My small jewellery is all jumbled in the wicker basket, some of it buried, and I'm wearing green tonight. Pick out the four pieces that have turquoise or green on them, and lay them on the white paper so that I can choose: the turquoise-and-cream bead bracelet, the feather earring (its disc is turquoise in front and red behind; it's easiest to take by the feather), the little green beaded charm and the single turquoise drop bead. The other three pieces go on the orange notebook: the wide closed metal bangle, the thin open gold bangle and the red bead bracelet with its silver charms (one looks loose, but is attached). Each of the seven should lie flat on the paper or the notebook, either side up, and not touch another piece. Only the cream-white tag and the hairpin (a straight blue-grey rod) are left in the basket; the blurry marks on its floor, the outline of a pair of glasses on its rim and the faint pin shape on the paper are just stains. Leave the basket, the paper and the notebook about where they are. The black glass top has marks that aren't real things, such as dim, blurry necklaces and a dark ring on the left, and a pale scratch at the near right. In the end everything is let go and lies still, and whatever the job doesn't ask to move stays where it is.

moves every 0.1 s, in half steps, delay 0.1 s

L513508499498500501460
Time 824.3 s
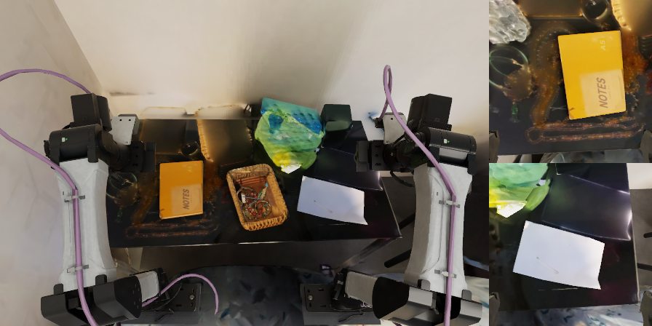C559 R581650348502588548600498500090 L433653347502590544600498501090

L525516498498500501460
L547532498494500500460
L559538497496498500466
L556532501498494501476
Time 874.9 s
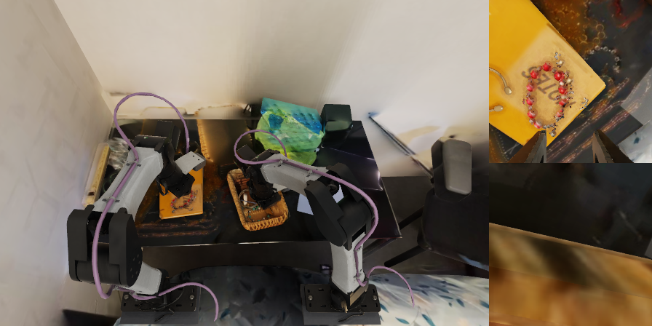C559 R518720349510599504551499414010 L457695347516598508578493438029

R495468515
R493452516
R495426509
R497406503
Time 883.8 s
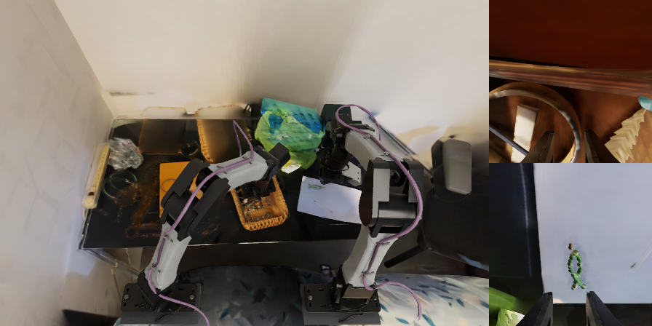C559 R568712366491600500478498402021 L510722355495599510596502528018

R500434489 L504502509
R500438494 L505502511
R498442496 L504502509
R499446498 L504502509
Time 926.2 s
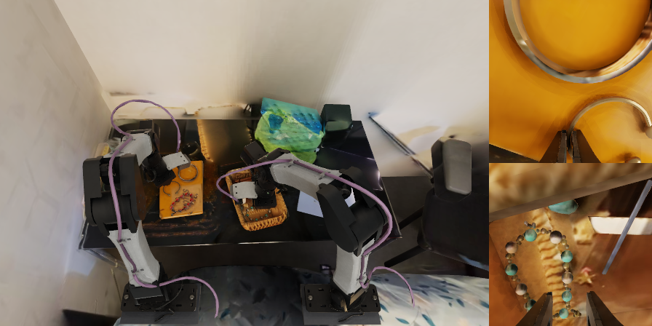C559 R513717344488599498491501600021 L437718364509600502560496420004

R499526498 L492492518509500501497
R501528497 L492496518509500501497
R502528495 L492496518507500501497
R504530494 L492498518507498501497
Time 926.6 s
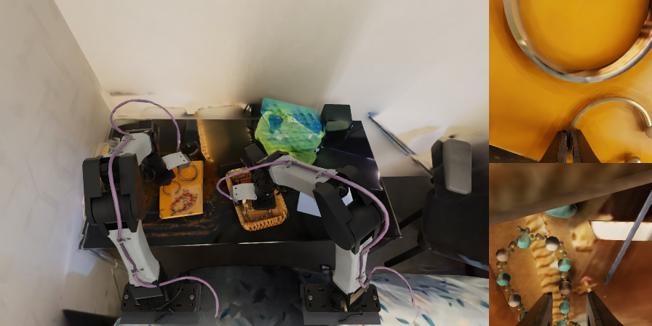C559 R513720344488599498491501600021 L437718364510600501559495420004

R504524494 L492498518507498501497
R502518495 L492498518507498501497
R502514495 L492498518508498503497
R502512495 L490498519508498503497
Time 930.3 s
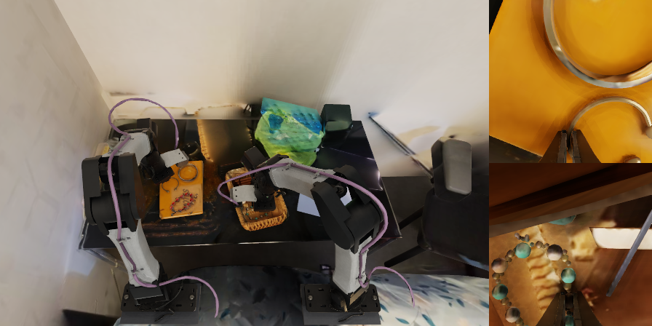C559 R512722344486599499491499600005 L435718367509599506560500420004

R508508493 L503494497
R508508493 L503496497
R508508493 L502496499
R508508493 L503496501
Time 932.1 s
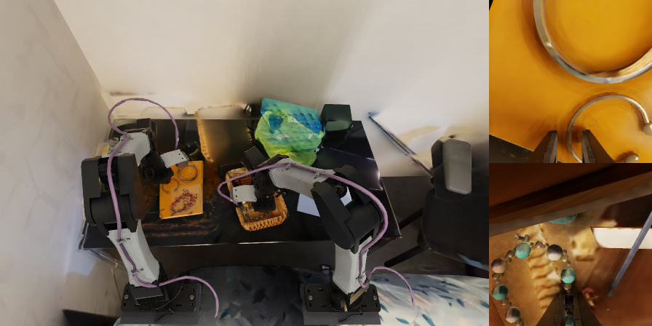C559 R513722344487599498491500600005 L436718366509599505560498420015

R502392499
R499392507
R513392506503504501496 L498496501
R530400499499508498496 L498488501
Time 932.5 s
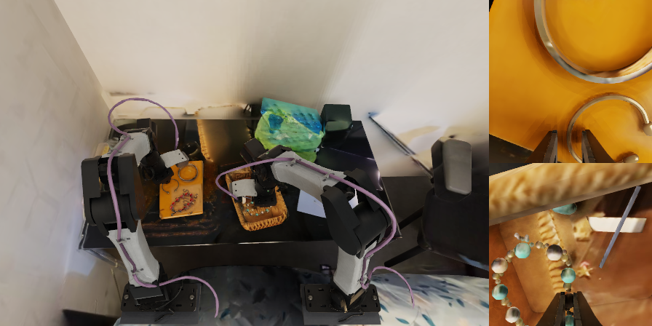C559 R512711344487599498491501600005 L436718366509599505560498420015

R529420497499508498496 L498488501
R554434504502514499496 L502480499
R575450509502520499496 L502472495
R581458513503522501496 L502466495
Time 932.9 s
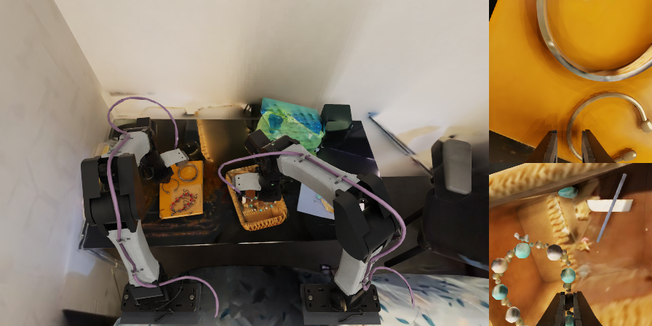C559 R516703344487599497495502600005 L436717366509599504560498420015

R588468510503524501496 L510470487503500501506
R589474507502522499496 L517480478503502501506
R593478510502522499496 L525488466
R568478507504514500496 L520498470
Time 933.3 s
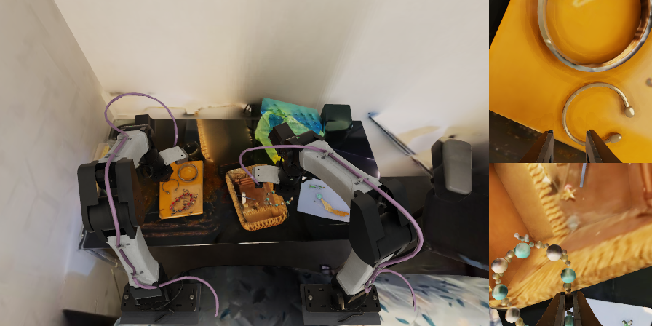C559 R530700347487599499510502600005 L437712365509599507560500420020

R567480505504514500496 L521504468
R572480507504514500496 L524506464
R586478510504518500496 L531506455
R568478509504514500496 L522502469
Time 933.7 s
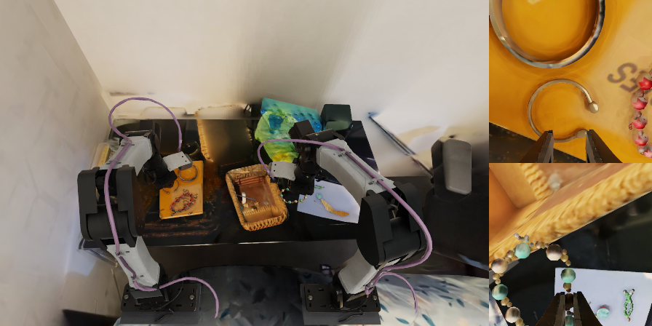C559 R541700349488599500520502598005 L441711359510599505560498420020

R566482503504514500496 L520502475
R569484505504514500496 L520506475
R582486506504518500496 L526508463
R566484508504514500496 L520506475
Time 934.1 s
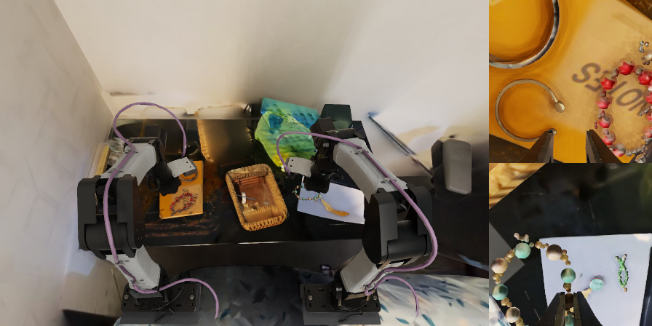C559 R552700351488599501531503595005 L445711354510599505560498420020

R561492506504514500496 L513504484
R563500507504514500496 L506506489
R580508511504520500496 L507508484
R563506511504516500496 L506506487
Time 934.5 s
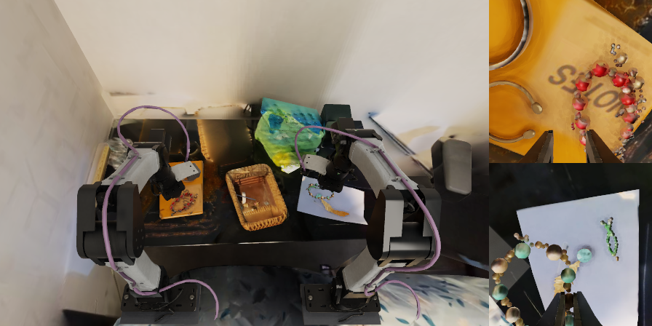C559 R563701352488599503541503591005 L447711351510599505560498420020

R560514515504514500496 L504506494
R560522515504514500496 L501506497
R575530515503518501496 L498508496
R562522514504514498496 L498508496
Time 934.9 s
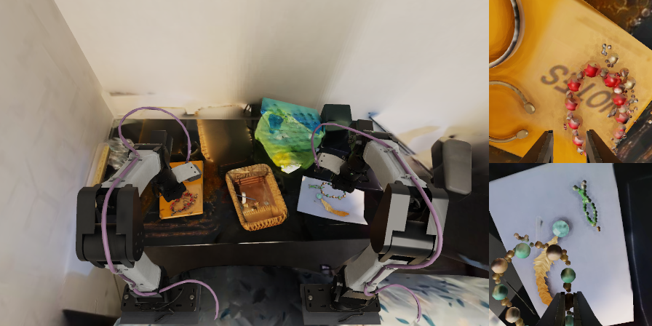C559 R574704354488599505551502586005 L448711350510599505560498420020

R558526515504514500496 L498508496
R557528518504514500496 L497504499
R565536517504516498496
R552526511504512498496
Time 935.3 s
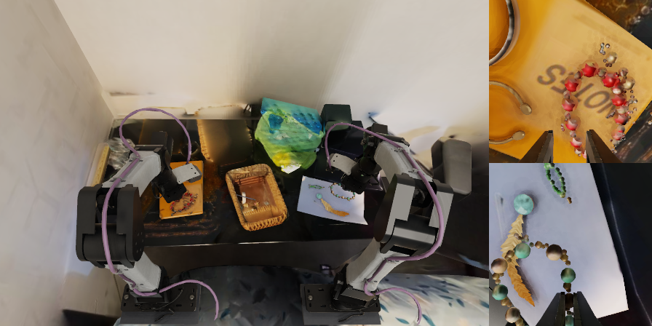C559 R583709355488599505559502581005 L448711350509599505560498420020

R533526512506506498496
R522526511
R518532508504502498496
R516532507
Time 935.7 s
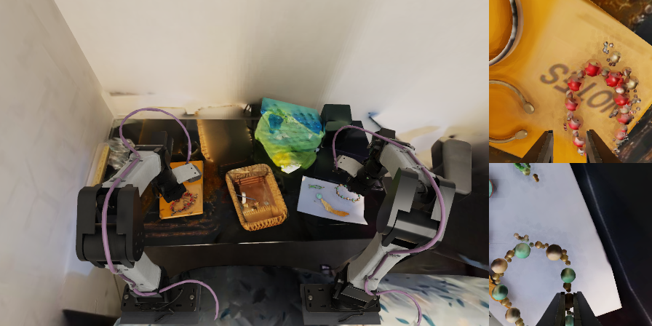C559 R588714356489599506563502578005 L448711350509599505560499420020

R518524508
R516514508
R514512507
R510514504
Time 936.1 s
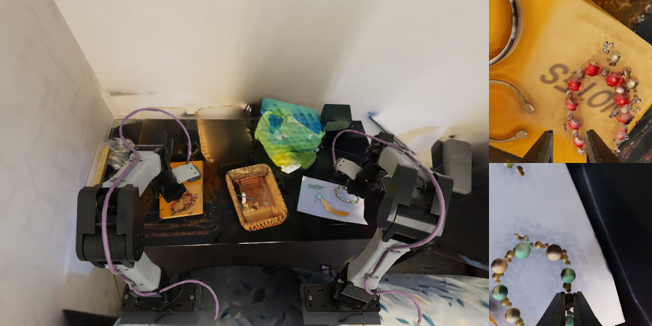C559 R589718357489599507564502577005 L448711350509599505560499420020

R509516501
R509518501
R510512503
R510506503
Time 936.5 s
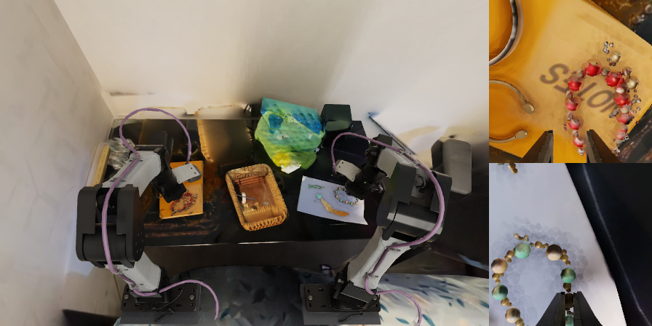C559 R589721357489599507563502577005 L448711350509599505560499420020

R510500503
R509498501
R509498501
R508498499
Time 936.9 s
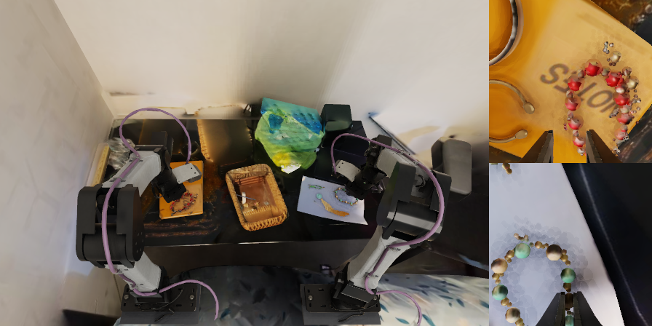C559 R589722357489599507563501577005 L448711350509599505560499420020

R506498500
hold
hold
hold
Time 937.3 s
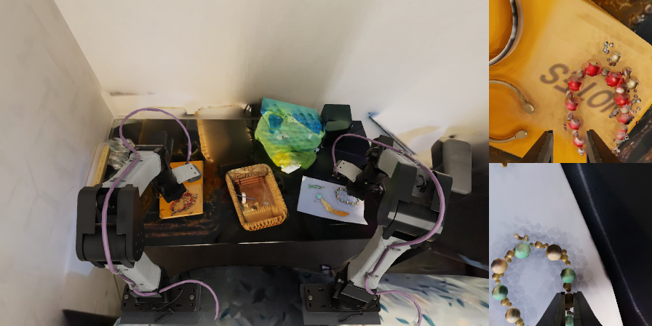C559 R590722357489599508563501577005 L448711350509599505560499420020

R500500500500502500514 L510506504498496501500
R500498500500502500511 L519512510498492501500
R500490500500502500508 L516518508500492500500
R500482500 L508524510500492500500
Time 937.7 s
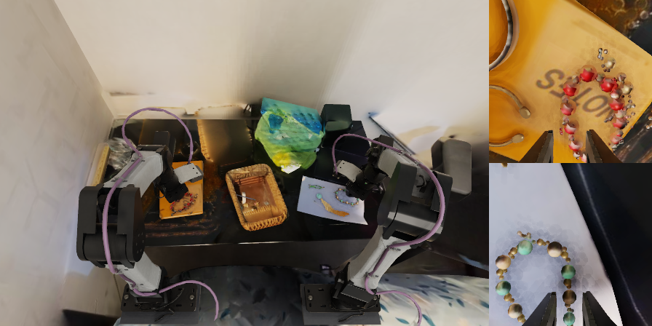C559 R590722357489599508563501577016 L450711350509599506560499420020

R484460498501496502510 L500530506498492501500
R471438497502490504510 L500532504496494502500
R449420497504482505506 L500530504
R433412499505474507500 L500526504
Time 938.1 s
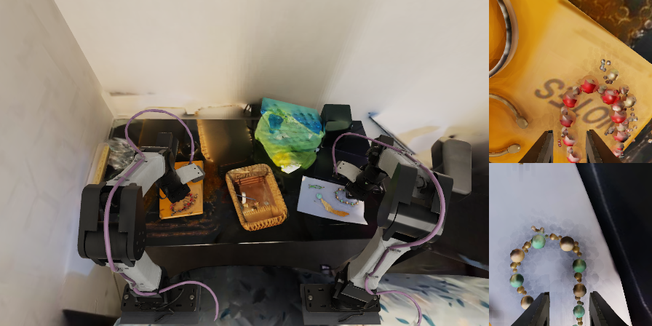C559 R589719356489599506562502578025 L450713350509599506562499422020

R421418496503470507500 L499524503
R418426490502470510500 L499524503
R419430486502470510500 L498524501
R418428484502468510500 L498522501
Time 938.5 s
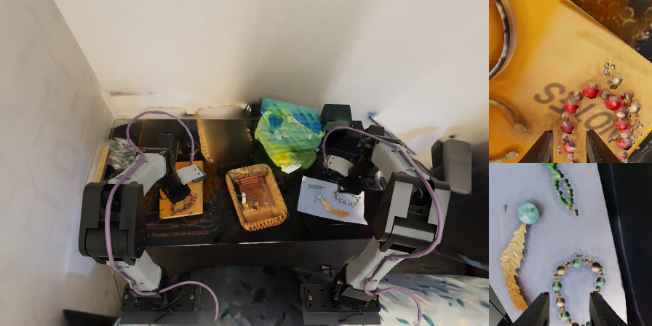C559 R578709356485599506550502587025 L450715351509599506563500422020

R440442490501478508500 L498520501
R435450490501476508500 L499520503
R428458486501476508500 L498520501
R414456485504470509500 L498522501
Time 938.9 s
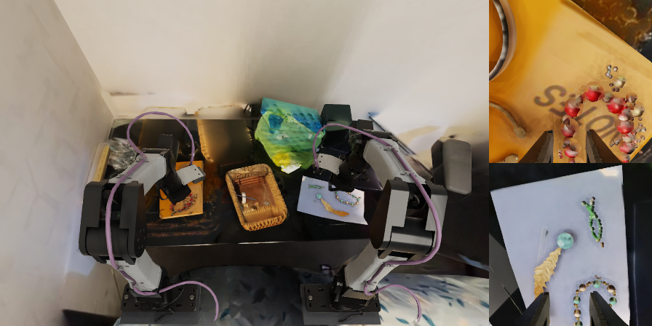C559 R568704354481598503538504592025 L450716351509599507563500422020

R403458485505468511500 L499520498
R404464487506470510500 L498520501
R402470488505470511500 L498520501
R430474492504480509500 L498518501
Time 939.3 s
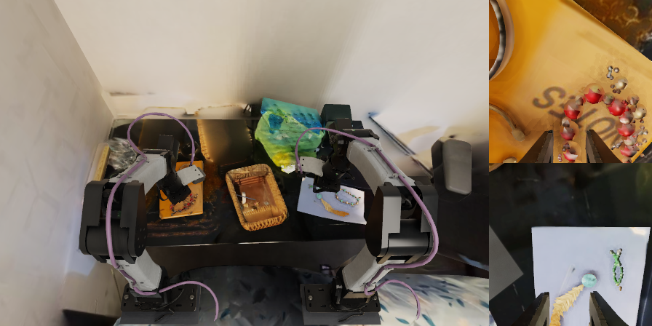C559 R554701352478597500522505598025 L450716351509599507563500422020

R432474493504480509500 L498518501
R426476493504480509500 L499518498
R410478491505474511500 L499518498
R425480491504480509500 L499514498
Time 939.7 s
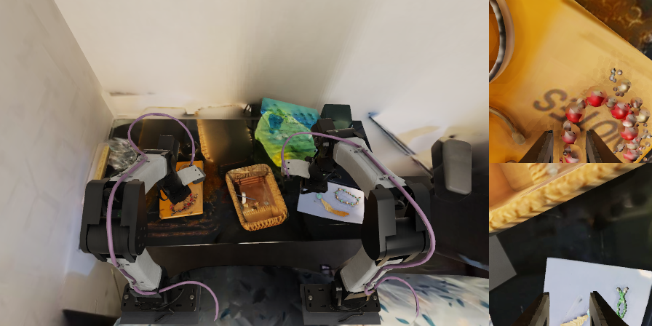C559 R544700350475597497509505599025 L450717351508599506563500422020

R427484495502482510500 L500508500
R421488497502480510500 L501504502
R409488498503476512500 L501504502
R425492496502480510500 L501504502
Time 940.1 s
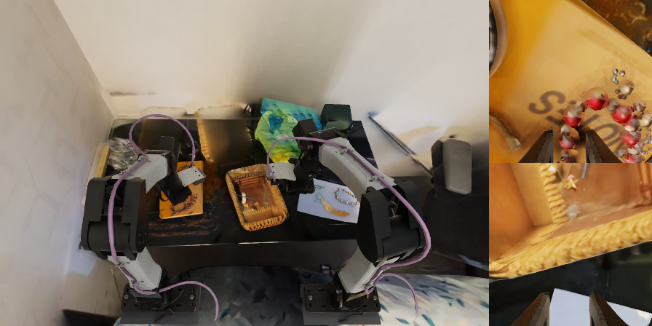C559 R533699348472596495496504600025 L450718351508600505563499423020

R428500497502480510500 L501504502502500499480
R424508499502478510500 L501504502501502497480
R414514500503474512500 L501504497499502498492
R416522500505474511500 L501504497499502498493
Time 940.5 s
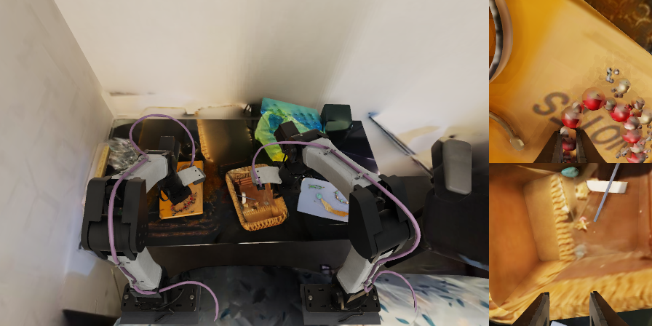C559 R522701346471595490484505599025 L450718351507600506563500423008

R434524501505478513500 L501504497499502498493
R448524506505484511500 L501504497
R457522505504486509500 L501504497
R461520501501488508500 L501504497
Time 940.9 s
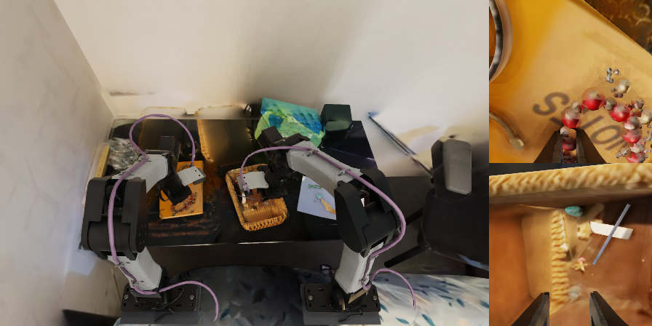C559 R514706345469594488474503596025 L450718351507600506563500423008

R467516498501488508500 L503504497
R473514498500490506500 L503504497
R477516496500492506500 L501504497
R478518494500492504500 L501504497
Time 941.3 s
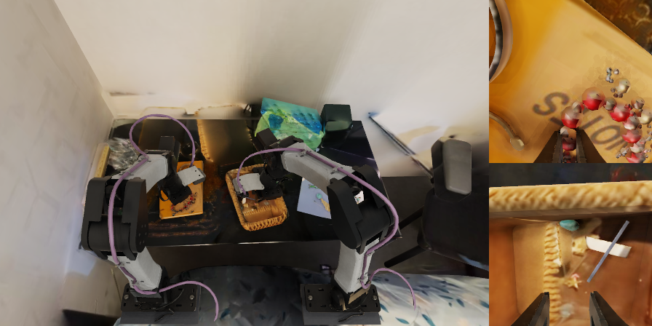C559 R510709346467594488469501595025 L450718351507600506563500423008

R480518493500494504500 L501504497
R482518492499494503500 L503504497
R484512493497496503500 L503504497
R486508493 L501504497
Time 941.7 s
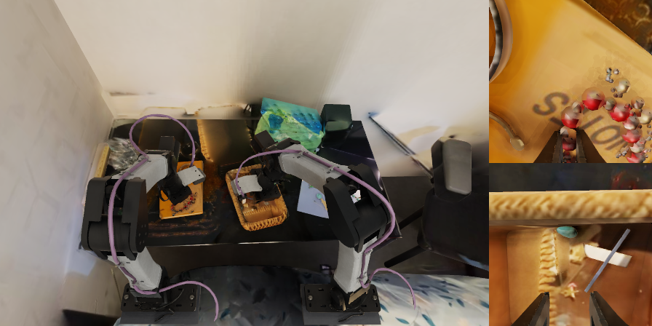C559 R509711346467594488467500595025 L450718351507600506563500423008

R488504492 L501504497
R488502492 L501504497
R488502492 L503504497
R491502493 L503504497
R491502493 L501504497
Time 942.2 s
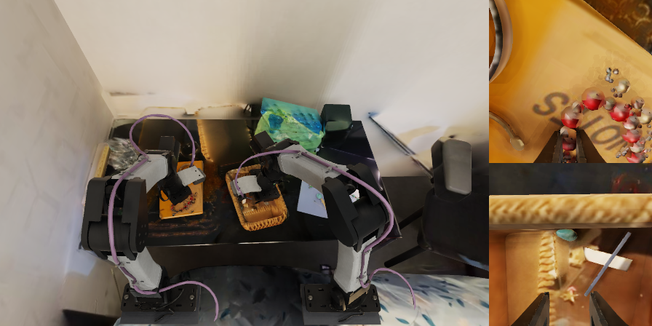C559 R508711345466593488467501594025 L450718351507600506563500422008

R494502496 L501504497
L501504497
L503504497
L503504497
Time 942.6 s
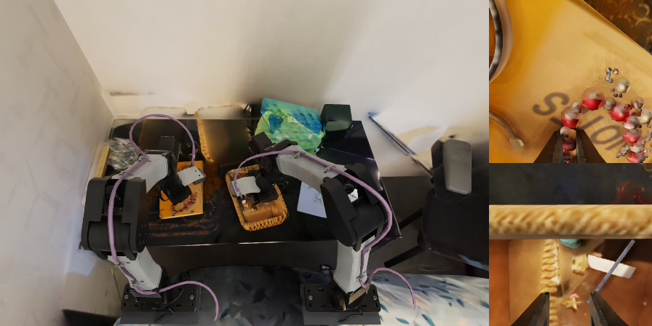C559 R507712345466593486466501594025 L450718351507600506563500422008

L501504497
L501504497
L501504497
L503504497
R492506497502500499506 L501498497
R483510494502500499506 L502492499
R474520489 L502486504
R471528488 L503482507
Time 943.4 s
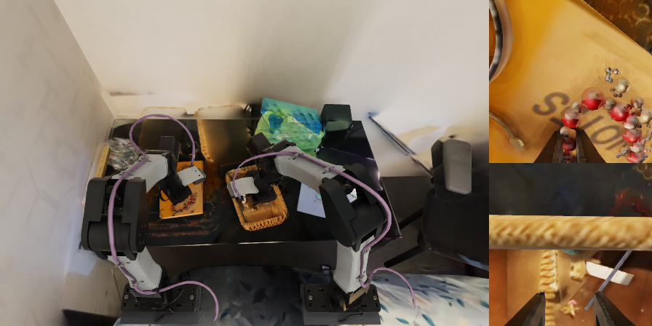C559 R505712344465593487464500593030 L450718351507600506563500422008

R477532490 L504482516
R480532493 L507482523
R489522500499506498500 L505482524
R493520503 L507482527
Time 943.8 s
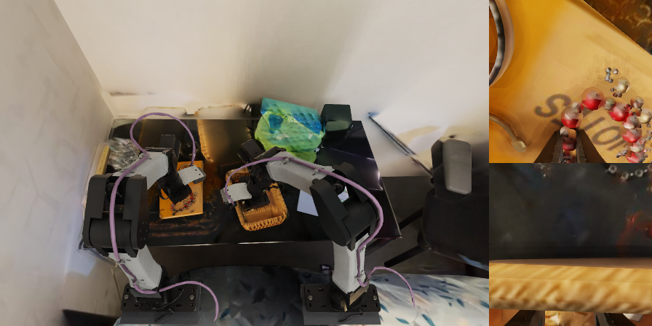C559 R501717342466593485463501593030 L450718352507600504563498422008

R495520504 L509484527
R496516502 L508484525
R497516499 L507486523
R499518498 L508488520506500498493
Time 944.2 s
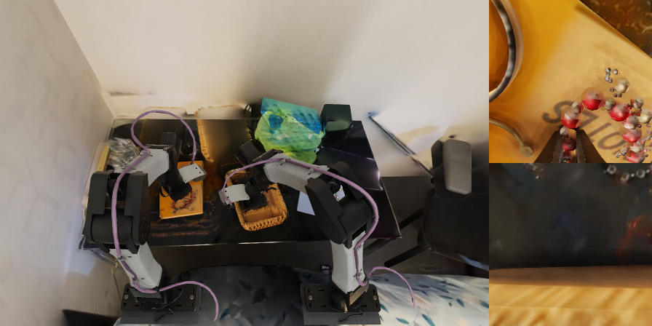C559 R500719342465593486464501593030 L450718353507600503563498422008

R499516498 L508488520506500498493
R499516498 L508490520506500498493
R499514498 L508492520506500498493
R500516500 L508492520507500497493
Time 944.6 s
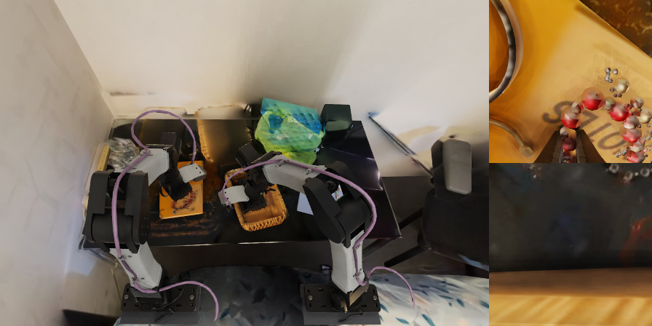C559 R499721342465593486464501593030 L450718353507600502563497422008

R502518499 L508494520507500497493
R502514499 L508494520507500497493
R502510499 L508494520507500497493
R503510497 L508494520507500497493
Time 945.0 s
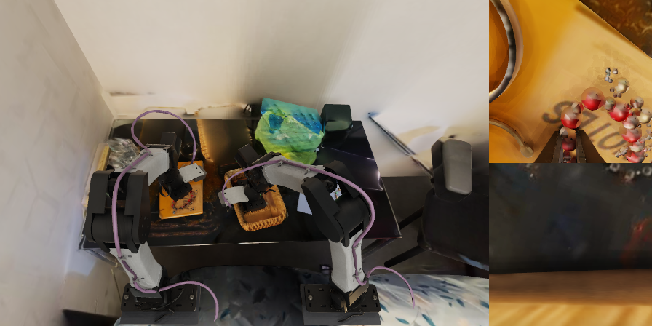C559 R499722342465593486464501593030 L450718353507600502563497422008

R505510496 L508494520507500497493
R505510496 L506494519507500497493
R505510496 L506494519507500497493
R505510496 L507494517506500498493
R505510496 L503494514
R507510495 L500494506
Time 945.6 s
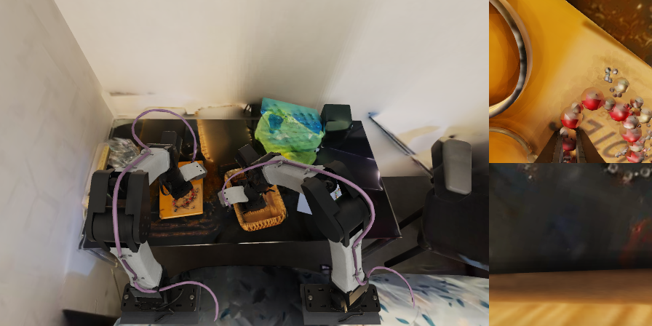C559 R499722342465592486465501594030 L451718355508600505563498422008

R507510495 L497494499
R507510495 L498496494
R507510495 L496496491
R507510495 L495496489
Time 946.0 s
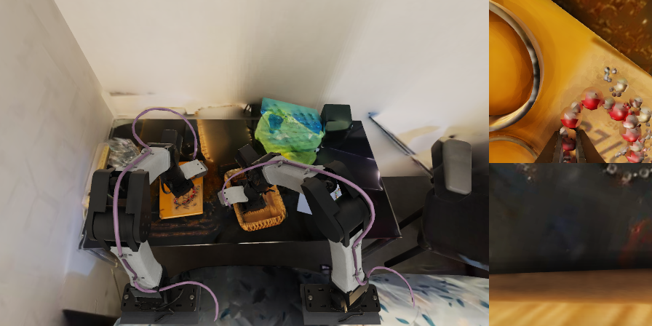C559 R499722342464592486465501594030 L452718357509599507563500422007

R507510495 L495496487
R507510495 L495496487
R507510495 L495498489
R507510497 L497498493
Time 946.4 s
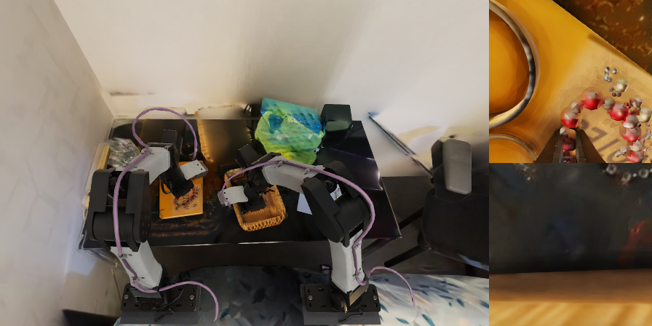C559 R498722342464592486465501594030 L452718356509599506563499422007

R509510494 L498496496
R507510495
R509510496 L498496501
R507510497 L497496503
